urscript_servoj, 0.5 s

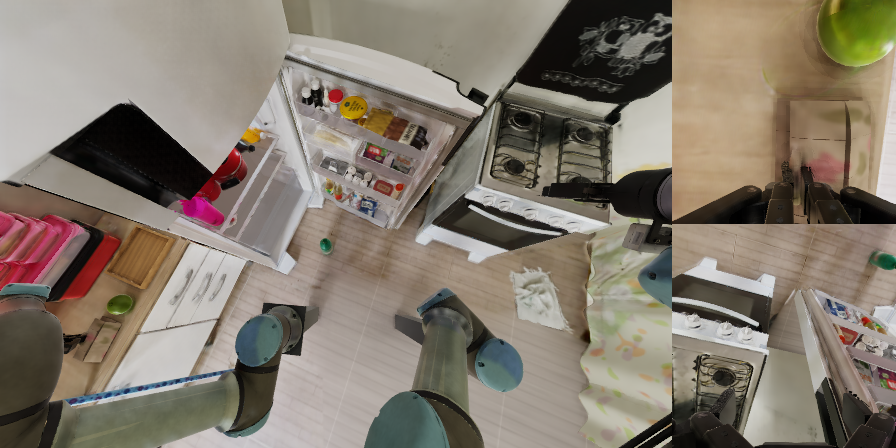R joints 44 -126 111 -96 -71 -40, 376 -373 410, 46 0 -89, 3 100 2, 87. L joints 176 -56 87 -122 -90 -82, -89 986 50, 0 0 -100, -19 -98 0, 9. Camera 126 82 850, 31 7 -95, 9 -100 -4
servoj([0.7662, -2.1976, 1.9423, -1.6741, -1.2387, -0.6937]) # right
rq_move(2) # right
servoj([3.0757, -0.9696, 1.5169, -2.1306, -1.5758, -1.4302]) # left
rq_move(229) # left

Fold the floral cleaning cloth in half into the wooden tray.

servoj([3.0638, -0.8507, 1.3381, -1.9176, -1.5547, -1.4385]) # left
rq_move(245) # left
